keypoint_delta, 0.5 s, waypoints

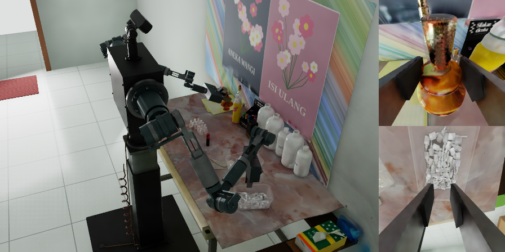R 269 1178 1265, -1 100 -1, 9 -1 -100, 22. L 234 1166 2013, 87 43 24, 27 0 -96, 48. Base. Camera 1303, 0 56 83, 100 0 0

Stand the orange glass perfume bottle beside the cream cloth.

R499500500502500495501500504 L450458420498499508501498496 B500500500
